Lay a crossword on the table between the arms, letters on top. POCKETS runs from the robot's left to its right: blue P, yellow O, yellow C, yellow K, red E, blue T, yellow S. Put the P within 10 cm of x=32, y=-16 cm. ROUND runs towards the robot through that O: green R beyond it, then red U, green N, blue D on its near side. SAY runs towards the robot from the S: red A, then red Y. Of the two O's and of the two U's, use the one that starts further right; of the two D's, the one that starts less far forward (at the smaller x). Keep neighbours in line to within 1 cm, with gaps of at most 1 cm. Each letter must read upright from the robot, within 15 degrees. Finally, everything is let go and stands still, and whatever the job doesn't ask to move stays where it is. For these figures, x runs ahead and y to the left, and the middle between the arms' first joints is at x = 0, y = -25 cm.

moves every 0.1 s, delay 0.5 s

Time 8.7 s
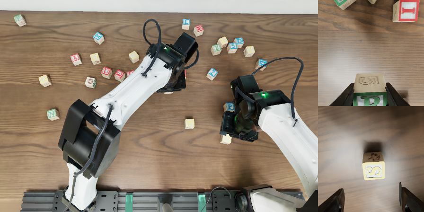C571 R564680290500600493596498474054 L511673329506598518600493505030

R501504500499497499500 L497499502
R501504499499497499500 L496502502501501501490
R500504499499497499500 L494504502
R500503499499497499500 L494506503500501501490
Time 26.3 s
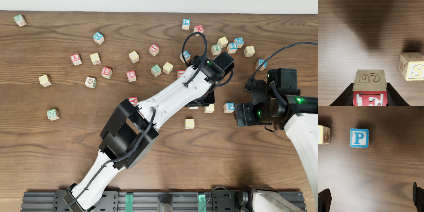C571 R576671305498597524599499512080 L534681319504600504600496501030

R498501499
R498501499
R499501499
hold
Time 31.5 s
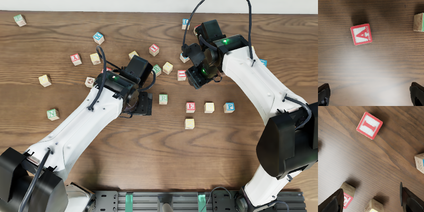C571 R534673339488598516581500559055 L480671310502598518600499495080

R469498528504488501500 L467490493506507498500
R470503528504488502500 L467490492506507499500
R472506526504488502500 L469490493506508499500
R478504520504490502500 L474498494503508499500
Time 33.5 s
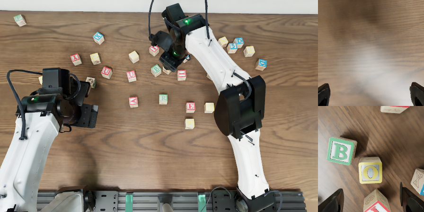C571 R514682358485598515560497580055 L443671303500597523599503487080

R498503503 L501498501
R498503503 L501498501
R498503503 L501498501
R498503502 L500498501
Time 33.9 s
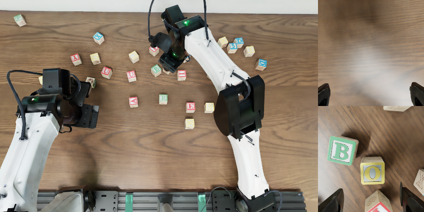C571 R514682357485598514560497580055 L444671303502597522599501486080

R499501502 L500498501
L500498501
L500498501
L500498501
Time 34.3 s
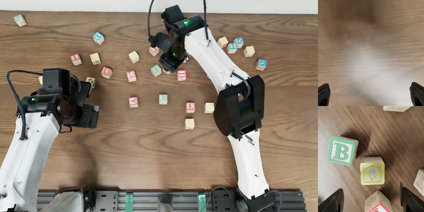C571 R514683357486598514560497580055 L444671303502597522599501486080

L500498501
L500498501
L500498501
R499498501
R499498501
R499498501
R499498501
R499498501
R499498501
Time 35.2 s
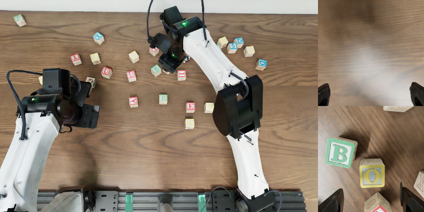C571 R514684357487598515560496580055 L444671303503597523599501486080

R499498501
R497510499499499502500
R495522497498499503500
R496531494497499503500
R499536488495499501500
R500529489495499501500
R500522490495499501500
R500515491496499501460
R500511491496499501460
R500509491496499501481
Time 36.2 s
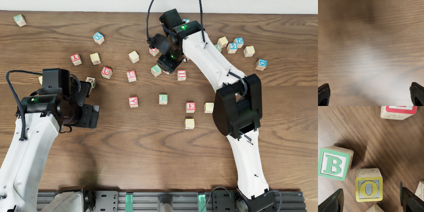C571 R513689359485597518560495580055 L444671303503597523599501486080

R500506490496499501485
R500506490496500501486
R500506491496500501486
R501491492498500501490 L508494512500499501474
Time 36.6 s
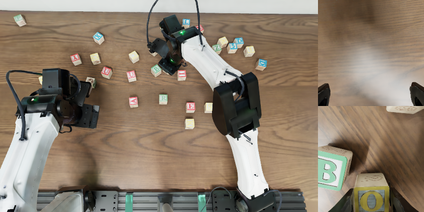C571 R513692359485597517560495580030 L444671303503597523599501486080

R501477493500500501490 L516489523500498501474
R501474494 L520491530498496501487
R500471497502500502490 L519500527495493500500
R498463500505500504490 L517505523493491500500
R497456501507500504490 L516505522493490501500
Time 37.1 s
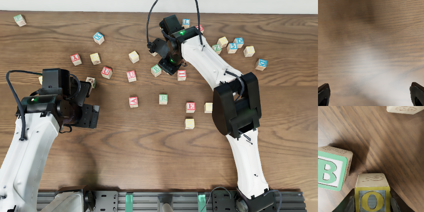C571 R513692359485597517559495580030 L445671303503597523599501486067

R496443505509501506490 L517504523494490501500
R494436508510502507490 L517505523495489502500
R495437503508508507490 L517505523494489502500
R495438497506513506490 L516506523494490502500
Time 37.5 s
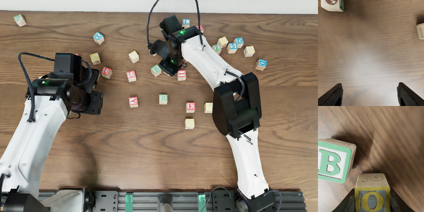C571 R514692357486598514559497580030 L452668314504597523599498487055

R498448481502519505490 L516506524494490502500
R499457471500523505490 L517506523494490502500
R500466462499525505490 L518507523494490502500
R500474461499527505490 L517507523494490502500
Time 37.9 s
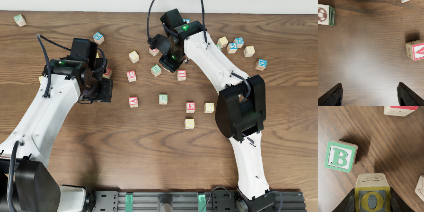C571 R513682358484597519560494580030 L459668322504598518600497495055

R499482461500528506490 L517508523494490503500
R499487460500529506490 L517508523494491503500
R501490458500529506490 L519508523494491502500
R501491459500529506490 L520509522494491502500
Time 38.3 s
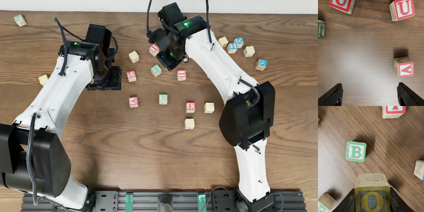C571 R511671350484596521573497569030 L465669330503599514600496502055

R502492459500529506490 L520512522495491502500
R503492460500530506490 L520515521494491502500
R503497461500530506490 L520520519494491502500
R503501464501529506490 L519524516494491503500
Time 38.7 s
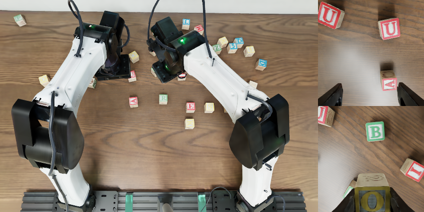C571 R509670337486596523586500550030 L471669339503600509599497510055

R505500476501523505490 L514521509495493503500
R508505484501521504490 L508517503496495502500
R509507491501520504490 L503513501497497502500
R509506491501516503490 L502511500498498502500
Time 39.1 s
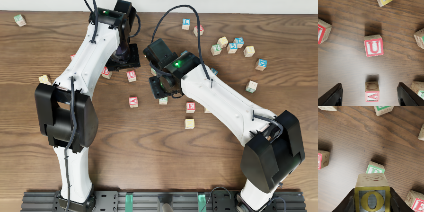C571 R507671324488596525596504529030 L477670347502600506598497517055

R507505493501511501490 L499517498496498503500
R506504495501508500490 L496521497495497503500
R506504496501505500490 L495523496495497503500
R507507496500504499490 L495524495494498503500
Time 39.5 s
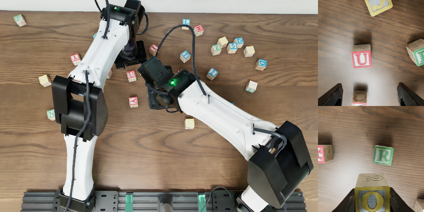C571 R507676317490596526599507510030 L480674350502600504598497522055

R508509496499503498490 L493526493493497503500
R507510496499503498490 L491527493493497503500
R507513495498503497490 L490529493493497503500
R508513494498503497490 L491527493493497503500
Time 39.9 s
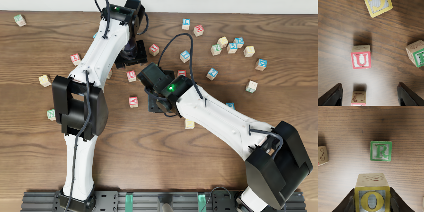C571 R507678316491596527600508504030 L480674351502600504597497523055

R508511495498503497490 L493524492493498503500
R508507496499503498490 L495522493494498503500
R507506496500503498490 L496521493494498503500
R507505496500503498490 L495521493494498503500
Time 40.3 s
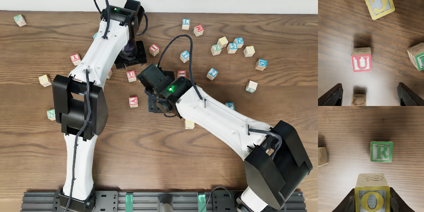C571 R506679316491596527600508503030 L479676351502600504597497524055

R507505496499503498490 L496520493494498503500
R508505496499503498490 L496520493494498503500
R507505496499503498490 L496520493494498503500
R507505496499503498490 L496520493494498503500
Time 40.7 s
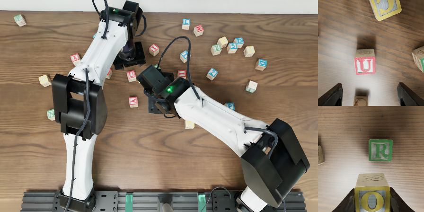C571 R507680316492596526600507503030 L479677351502600503597498524055

R508505497499503498490 L496520493494498503500
R507505497499503498490 L496517493495499503500
R507505496 L497510495497499502500
R507504496 L498503498
R507504497
R507504497
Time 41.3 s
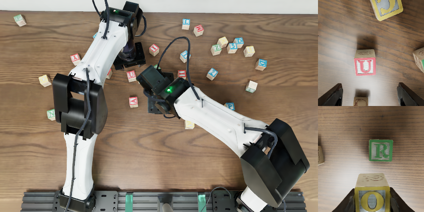C571 R507681316492596526600507503030 L479679350501600501597499525055

R507504497 L498501500
R507504497
R507504497
R507504496
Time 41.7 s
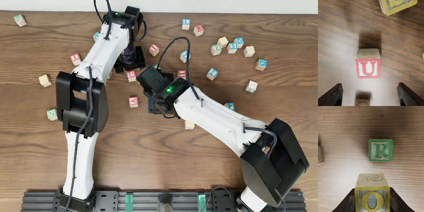C571 R507681316493596526600507502030 L478682349500600498597500526055

R506503497
R504501498
R503500499
R503500499
R503500499
R503500499
R504510501500500497490 L500503499
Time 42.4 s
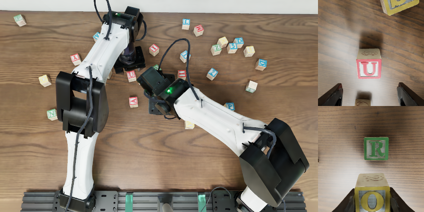C571 R508682315494596526600506501030 L478682349500600498597501526055

R506520503499500495490 L500506499
R503526505499500495490 L500507499
R500528507500500496490 L500505500
R499520506 L500505499500500500500
R501513503500500498490 L500506499
R502509501 L500506499
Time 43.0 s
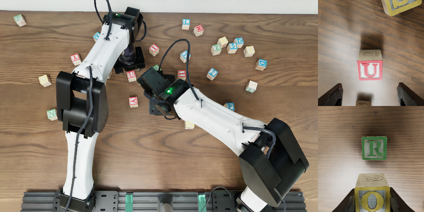C571 R509684315496597525600504500030 L478684348499600497597502526055

R501508501499500498490 L500506499
R501509500 L500512499
R501509500498500498490 L500517500501499500500
R502512499498500498490 L500515499
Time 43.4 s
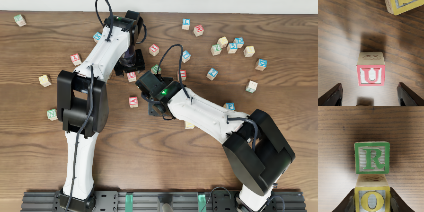C571 R509691316500597524600500500030 L477686348499600497597502526055

R502515499497500497490 L500512498
R501509500498500498514 L501506500500499500472
R500503501500500500512 L500503500500500500472
R499502501500500500522 L501501500500500500474
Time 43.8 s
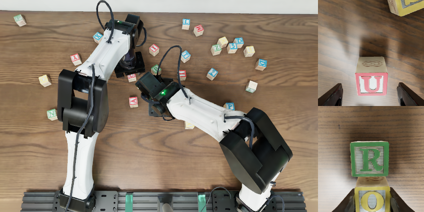C571 R509693316501597524600499500030 L477691348499600498597501526055

R499497502501499501513 L501501500500500500484
R498497502501500501507 L501501500500500500485
R498497502 L501501500500500500485
R498497502
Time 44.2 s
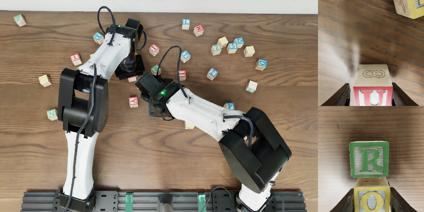C571 R509694316502597523600498500041 L477693348499600498596502527030

R498497502
R496475503504499505500 L501481501503500499490
R493452503506499508500 L501460503506500498490
R494437509507496509500 L503445507510500497490
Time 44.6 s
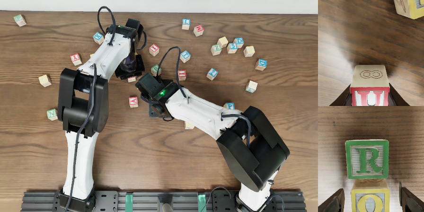C571 R509694316502597523600498500054 L477693348499600498596502527030

R493430517508494510500 L505429514515500496490
R498441517506486507500 L513425511515503495490
R509452512503480502500 L519429504512506496490
R518463507500475498500 L521441493509507497490
R520468506500473498500 L523450486507508497490
R524479503499472498500 L522461477505507498490
R528487498497471497500 L519470470503506498490
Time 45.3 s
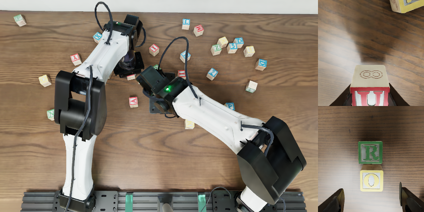C571 R509678318496596528600503504054 L477683348500600503596499527030

R520493495497477498500 L513478476502505498490
R520497494496476498500 L515481480503504498490
R522496496496475498500 L520482481505504497490
R529494497496473498500 L523481477506505496490
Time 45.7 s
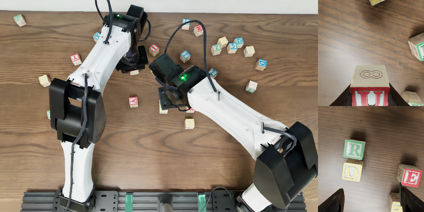C571 R519672319498597523597497524054 L483673345501600506598498522030

R530493498497471498500 L525480473505505496490
R529493497497469499500 L524480472505505496490
R528494496496469499500 L524482473504504496490
R528494496496469500500 L523483473504504497490
